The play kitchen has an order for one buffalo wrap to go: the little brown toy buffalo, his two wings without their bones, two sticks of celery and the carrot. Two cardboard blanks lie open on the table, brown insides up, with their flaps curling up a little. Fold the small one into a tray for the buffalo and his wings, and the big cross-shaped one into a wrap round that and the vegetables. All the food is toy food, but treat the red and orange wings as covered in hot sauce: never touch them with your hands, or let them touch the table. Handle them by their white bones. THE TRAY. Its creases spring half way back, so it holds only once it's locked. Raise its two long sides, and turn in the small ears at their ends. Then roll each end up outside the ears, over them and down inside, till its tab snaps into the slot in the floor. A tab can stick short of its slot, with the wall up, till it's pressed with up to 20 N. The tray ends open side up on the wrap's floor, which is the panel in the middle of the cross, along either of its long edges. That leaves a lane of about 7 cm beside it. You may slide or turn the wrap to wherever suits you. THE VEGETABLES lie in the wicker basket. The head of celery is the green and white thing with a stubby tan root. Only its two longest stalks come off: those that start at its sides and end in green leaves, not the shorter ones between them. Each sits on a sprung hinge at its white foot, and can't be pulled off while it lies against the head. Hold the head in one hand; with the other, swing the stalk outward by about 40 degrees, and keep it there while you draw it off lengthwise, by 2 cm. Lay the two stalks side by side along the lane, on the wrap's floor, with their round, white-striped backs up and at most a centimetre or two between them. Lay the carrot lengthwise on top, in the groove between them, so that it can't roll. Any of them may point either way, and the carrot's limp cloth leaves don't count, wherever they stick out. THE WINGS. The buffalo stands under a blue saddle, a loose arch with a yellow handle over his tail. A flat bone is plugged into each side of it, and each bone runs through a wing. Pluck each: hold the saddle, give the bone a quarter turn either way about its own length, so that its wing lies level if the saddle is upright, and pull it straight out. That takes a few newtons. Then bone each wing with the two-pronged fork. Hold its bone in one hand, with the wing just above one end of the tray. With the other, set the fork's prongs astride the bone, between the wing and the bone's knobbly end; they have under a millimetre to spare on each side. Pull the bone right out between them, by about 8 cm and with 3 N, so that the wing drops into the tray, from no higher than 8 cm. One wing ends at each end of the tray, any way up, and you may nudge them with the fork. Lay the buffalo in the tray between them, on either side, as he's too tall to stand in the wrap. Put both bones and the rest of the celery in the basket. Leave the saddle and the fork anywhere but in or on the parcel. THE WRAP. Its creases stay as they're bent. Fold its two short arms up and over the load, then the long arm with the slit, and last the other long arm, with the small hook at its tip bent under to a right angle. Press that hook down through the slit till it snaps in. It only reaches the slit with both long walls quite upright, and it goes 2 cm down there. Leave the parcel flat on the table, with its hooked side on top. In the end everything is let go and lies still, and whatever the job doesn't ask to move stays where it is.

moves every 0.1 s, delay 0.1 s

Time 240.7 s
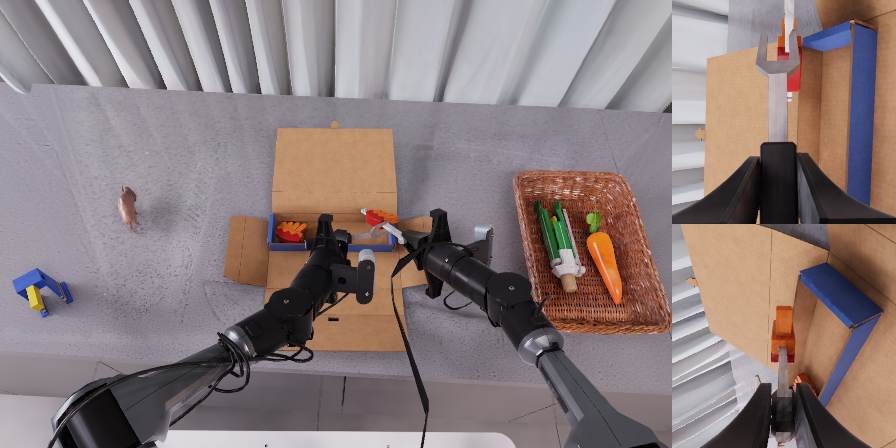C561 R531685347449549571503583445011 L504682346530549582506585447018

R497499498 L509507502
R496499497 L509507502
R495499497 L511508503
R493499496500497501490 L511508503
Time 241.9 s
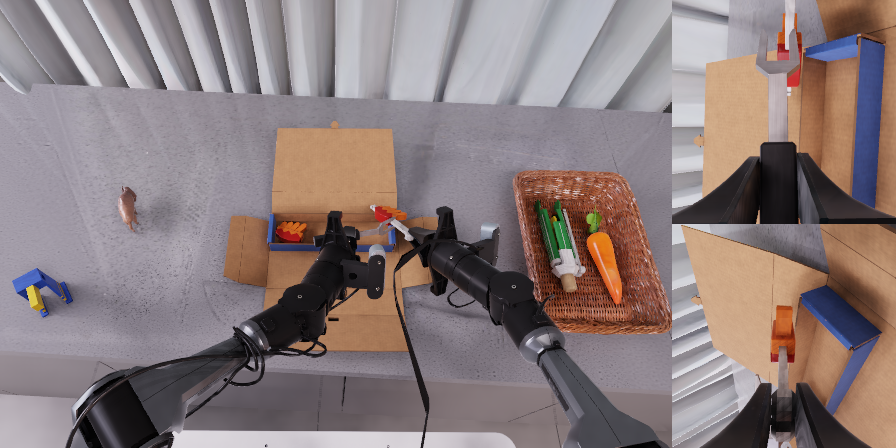C561 R534686348453549573502583445011 L507683348529549582507584447018

R487498492499495502490 L505506499
R487497492499494502490 L505505499
R487497492500494502490 L504505499
R486497492500494502490 L504505499
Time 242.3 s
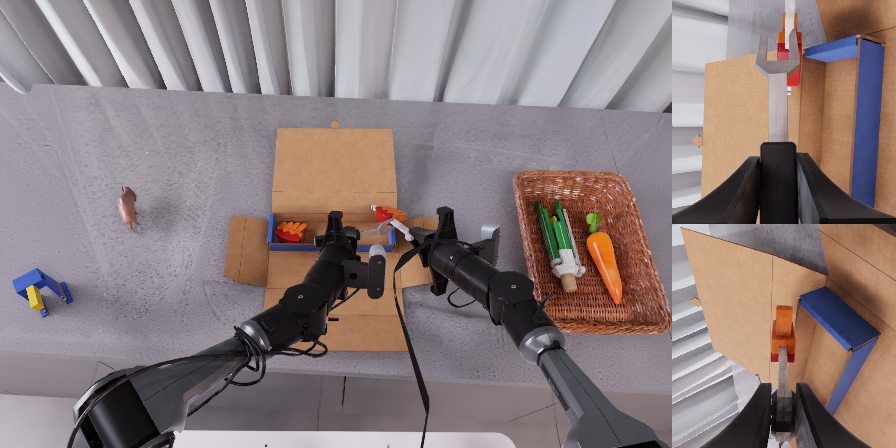C561 R535686348453550573502583445011 L507683348529549582507584447018

R486497492500494502490 L504504499
R486497491499494502490 L504505499
R486497491499495502490 L504505499
R486497492499495502490 L504504499
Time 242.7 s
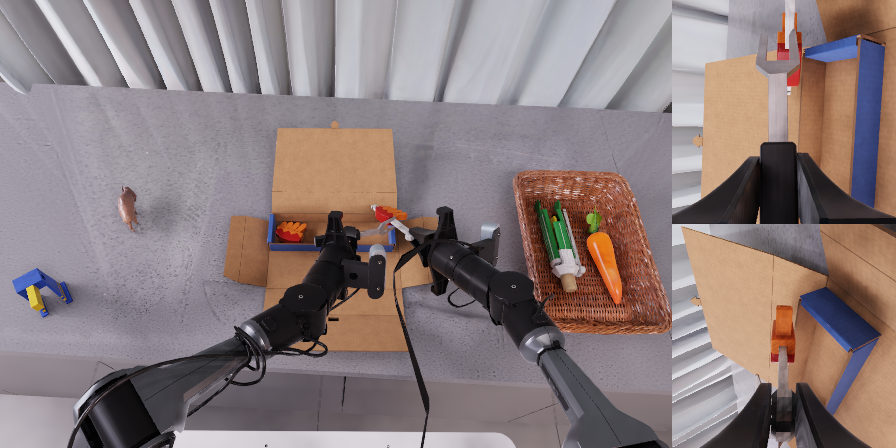C561 R535686348453550573502583445011 L507683348529549582507584447018

R486497492500494502490 L504504499
R486496492500494502490 L504504499
R486496492500494502490 L504504499
R486497492500494502490 L504504499
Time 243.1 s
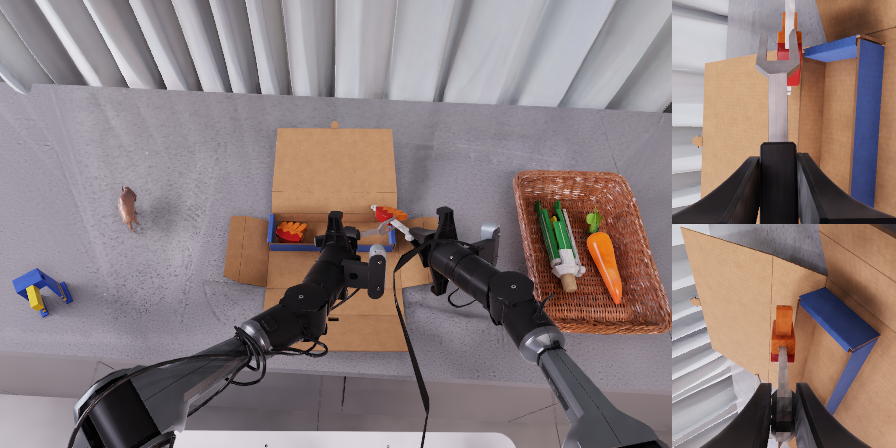C561 R535686348453550573503583445011 L507684348529549582507584447018

R486497492500494502490 L504504499
R486496491500494502490 L503503499
R486496491499495503490 L503503499
R486495491499495503490 L503502498
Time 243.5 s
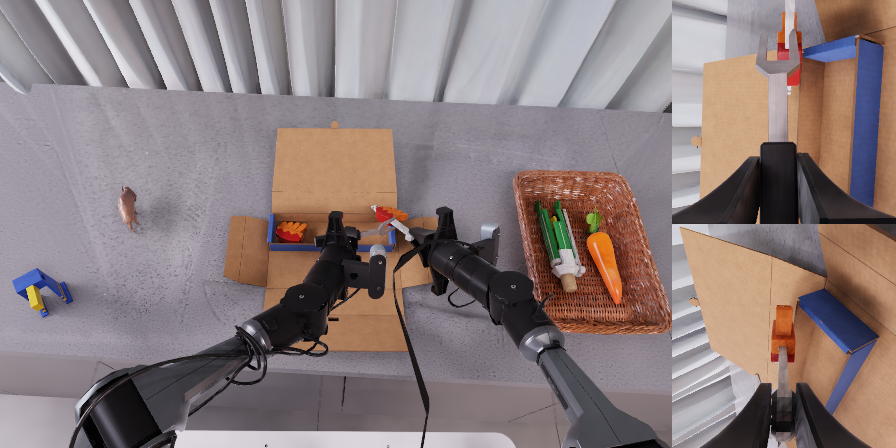C561 R535687349453550573503583445011 L507684348529550582507584447018

R480492485499492505490 L499509504499501501490
R474488479499489506490 L495516509498501501490
R480486474499489505490 L491520512498500502490
R485484468500490505490 L488523512498498502490
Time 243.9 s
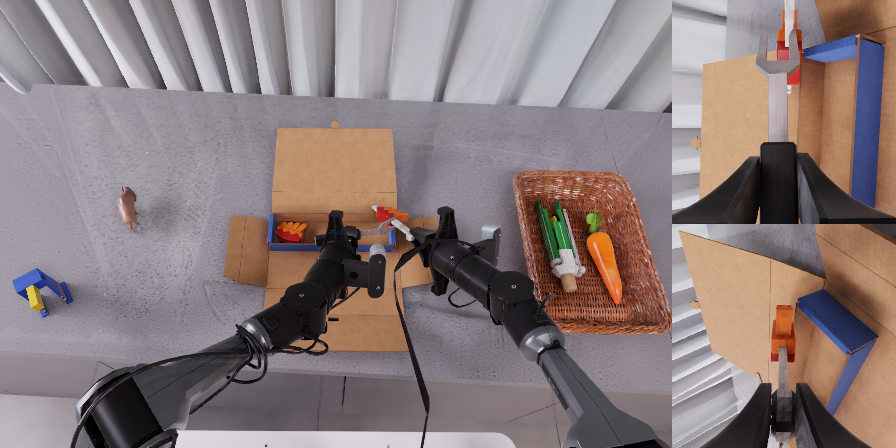C561 R534686348452549572502583444012 L507685349529550582506584446018

R493492468499491503490 L487524510498497502490
R507501476499497501490 L483523510499496502490
R504504478499496502490 L481526511499495502490
R503505481500496502490 L480526511499494502490
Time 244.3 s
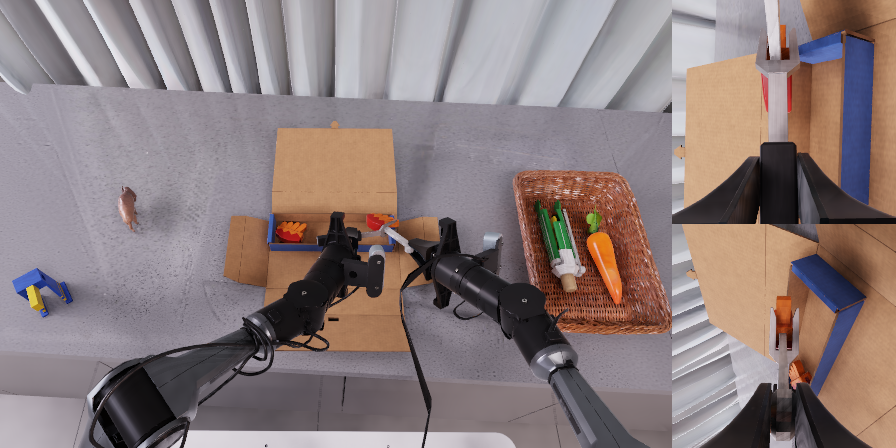C561 R534684340447549569503583444012 L508691351532550581505584446018

R503500483500497502490 L480518509499494502490
R505495484500498502490 L482510507500495501490
R506491483 L483506506500495501490
R507491481498499502490 L484504505500495501490
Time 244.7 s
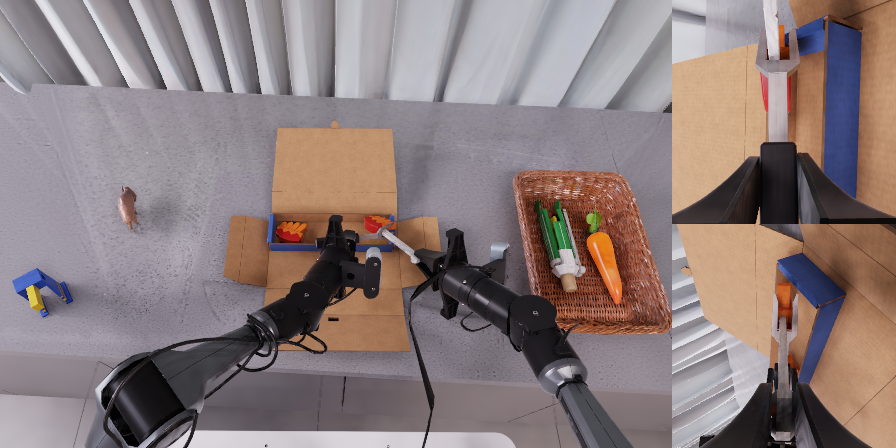C561 R536684336446548569504583445012 L507695353532550580505584446018

R508492481498499502490 L487503503499496502490
R508492481498499502490 L487502503499496502490
R506494485498499502490 L486502503500496502490
R503493487498499503490 L481502506500493502490
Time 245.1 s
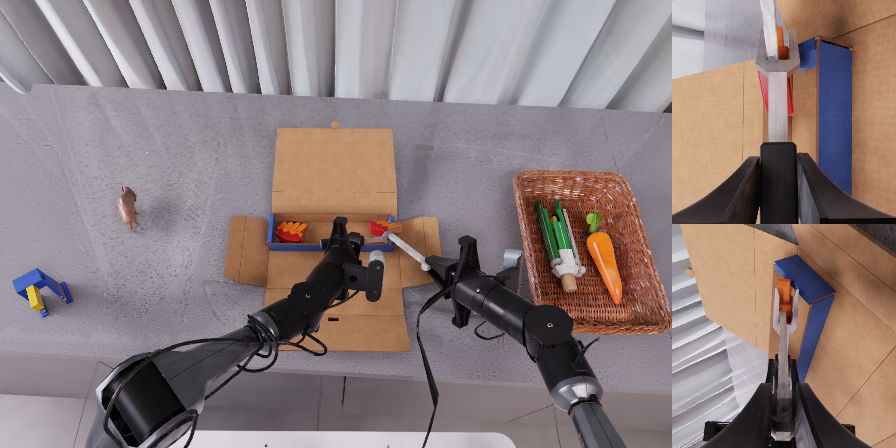C561 R540682332446549569504583444012 L510695351536550578503584445018

R502493488499499503490 L477503509500491502490
R501493488499499503490 L475503510500491502490
R501492489499499503490 L473504511500490502490
R500492489499499503490 L471505513500489503490
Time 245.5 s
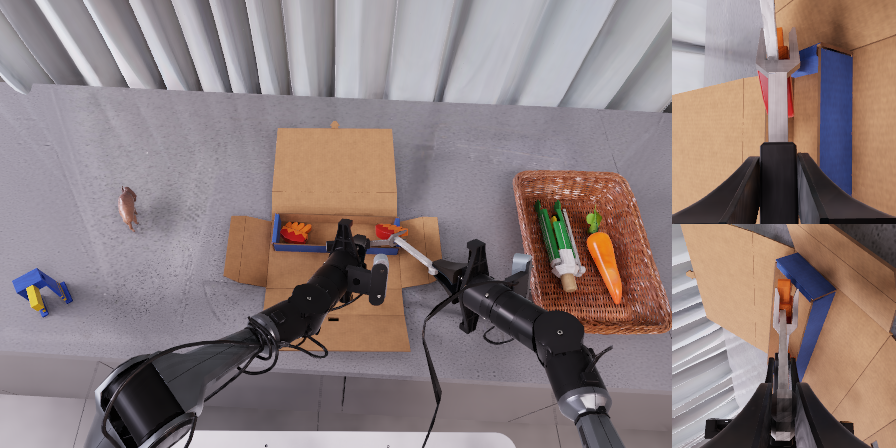C561 R543681330447550569504582443012 L513694349540550577503583445018

R500492489499498503490 L469506514500488503490
R498493491500498503490 L467506515500487504490
R497494493500498503490 L466506516500487504490
R495494494500498503490 L464506517500486504490
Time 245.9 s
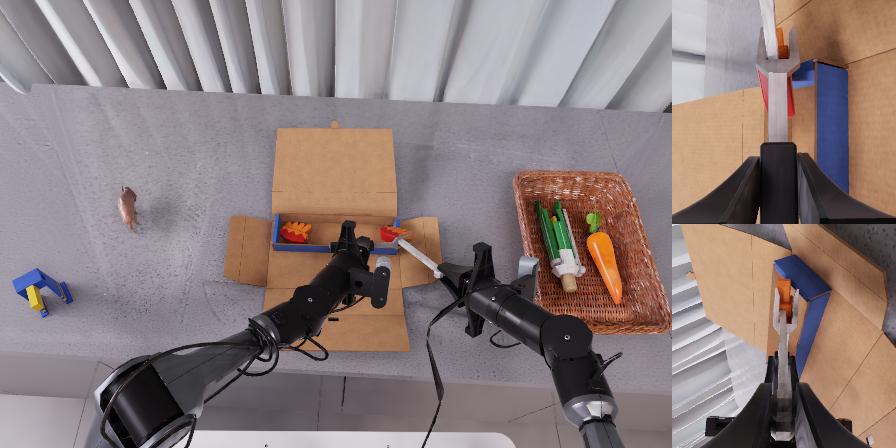C561 R544680328447550568504582443012 L514694348542549576502583445018

R495495494500498503490 L464507517500486504490
R495495495500499503490 L464507517500486504490
R494495495499499504490 L464507518500486504490
R494495495499499504490 L464507518500486504490
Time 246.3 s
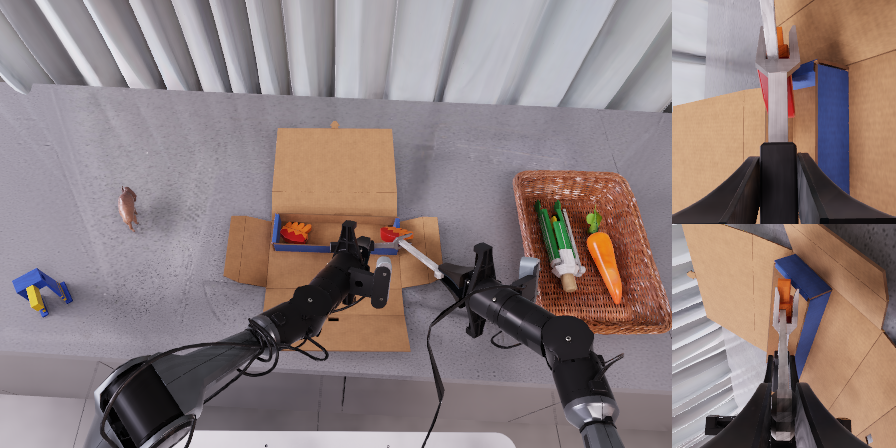C561 R544680328447550568504582443012 L514694348542549576502583445018

R494496496500498504490 L464508518500486504490
R494496496500498503490 L464507518500486504490
R498492493500498503490 L461509519500485504490
R500489490500499504490 L459510520500484505490
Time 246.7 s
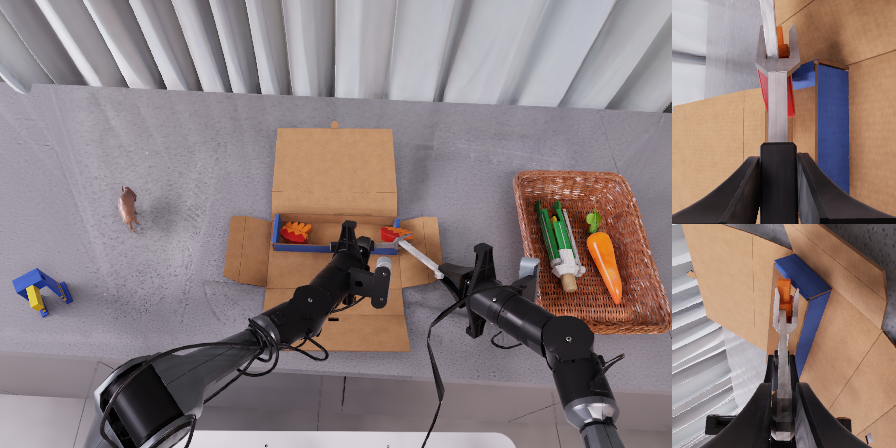C561 R544679327447550568504582443012 L515694348542549576502583445018

R499489490500499504490 L459510520500484505490
R501492492500500503490 L464508516500487504490
R507496497499502502490 L479501506500492501490
R510497499499503502490 L485498503500494500490
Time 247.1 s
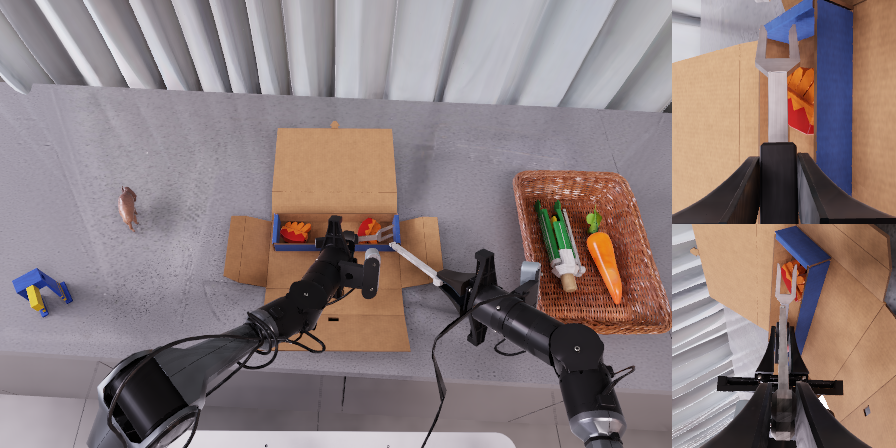C561 R543676323443548566505583444012 L507697353532551580504584445018

R510497500499504502490 L487497503500494500490
R509497499499504502490 L487497503500495501490
R509497500499504502490 L487497502500495501490
R508498502498504502490 L487496503501495501490
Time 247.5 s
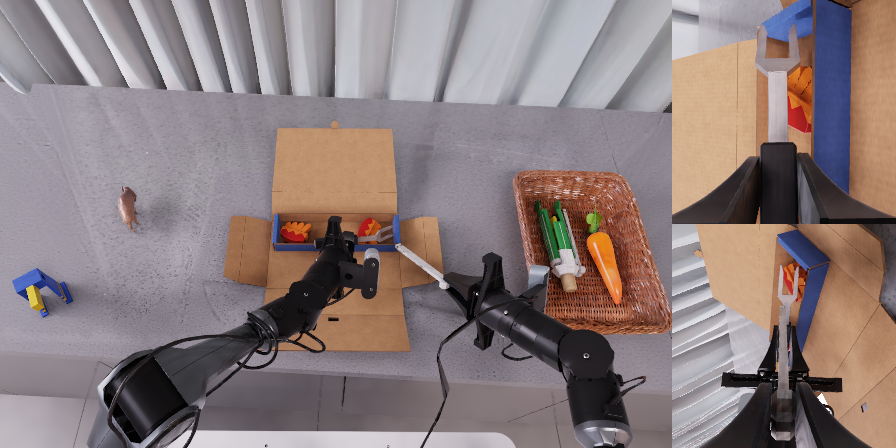C561 R545674321443548567505583445012 L507697353532551580504583445018

R507500504498503503490 L487496503501495500490
R506501506499504503490 L487496503501494500490
R505501506499504502490 L487496503501494500490
R504501507499504502490 L487496503501495501490
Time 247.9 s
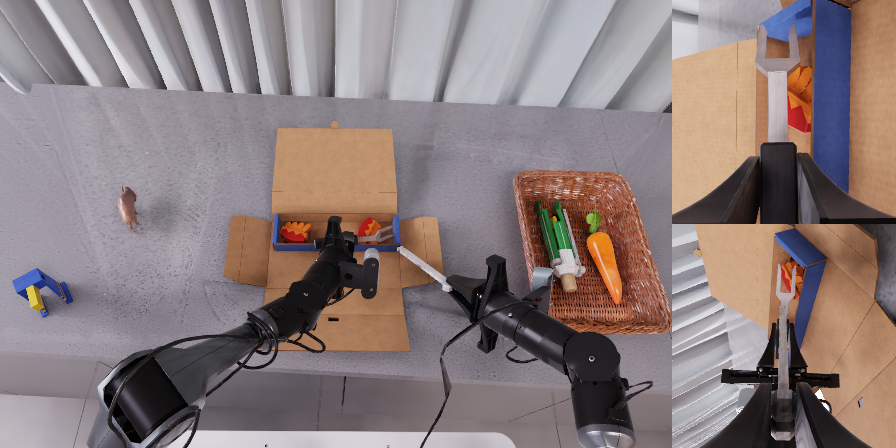C561 R545674320443548566505583444012 L507697353532551580504583445018

R504501507499504503490 L487496503501495501490
R504501507499504503490 L487496503501495501490
R504501507499504503490 L488496503501495501490
R504501507499503503490 L487496503501495501490
R504501507499503503490 L487496503501495501490
R504501507499504503490 L488496503501495501490
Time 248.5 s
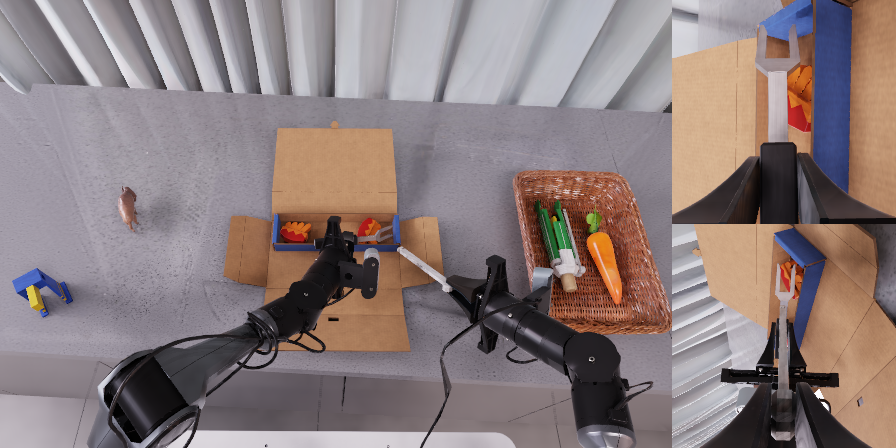C561 R546674320443548566505583444012 L507698353532551580504583445018

R504501508499504503490 L487496503501495501490
R504501508499504503490 L487496503501495501490
R504501507499504503490 L488495502501495501490
R504501507499504503490 L487495503501495501490
R503501507499503503490 L487495503501495501490
R503501507499503503490 L487495503501495501490
R503501507499504503490 L487495503501495500490
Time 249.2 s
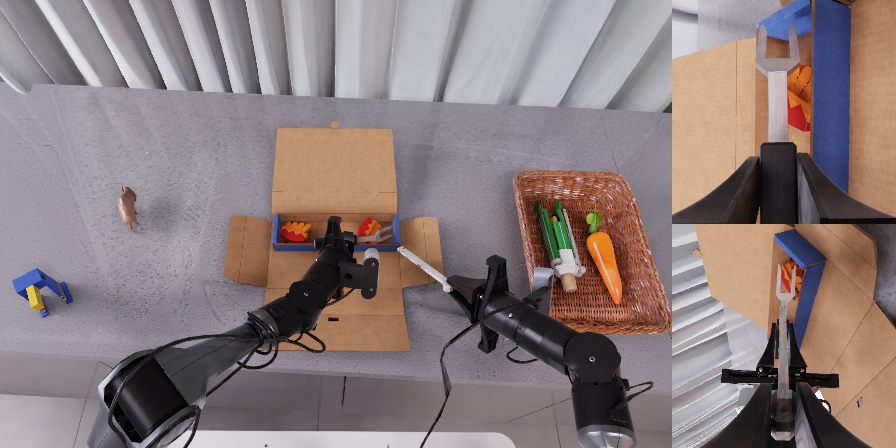C561 R546674320443548566505583444012 L507698353532552580504583445018

R504501507499504503490 L488495503501495500490
R504501507499504503490 L488495503501495500490
R503501507499503503490 L487495503501495500490
R503501507499503503490 L487495503501495500490
R503501507499504503490 L487495503501495500490
R504501507499504503490 L487496503501495500490
R504501507499504503490 L487496502501495501490
R503501507499503503490 L489496502501496501490
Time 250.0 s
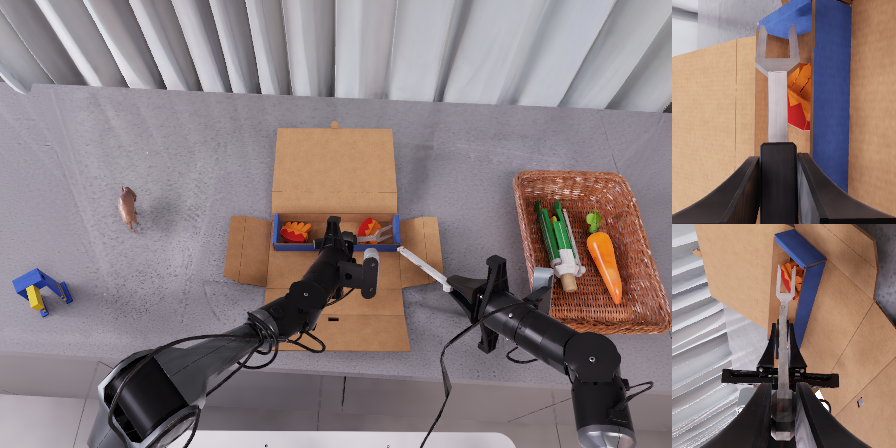C561 R546674320443548566505583444012 L506698353531552580504583445018

R503501507499503503490 L490495502501496501490
R503501507499504503490 L490495502501496500490
R504501507499504503490 L490495502501496500490
R504485508500504503490 L493481500500498500490
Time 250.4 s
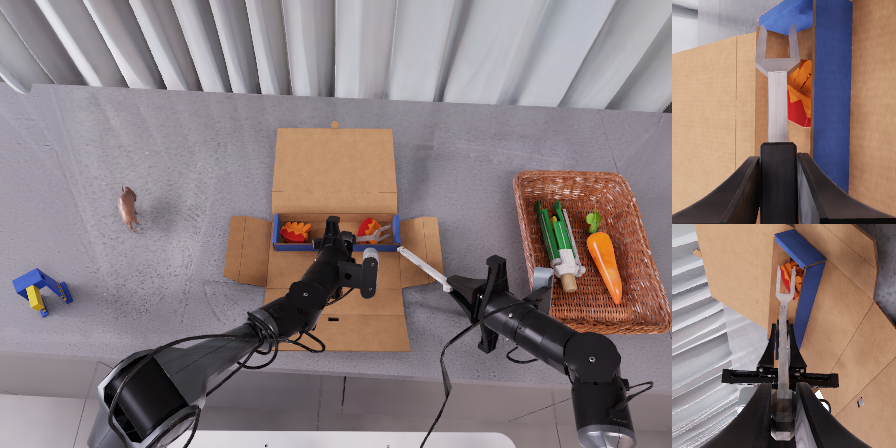C561 R546674320443548566505583444012 L506698353531552580504583445018

R504470508500504503490 L496466498499499499490
R514476509505505497490 L488462502497499505490
R525492510508506492490 L479463507494498510490
R534504512511508487490 L470476511489499512490
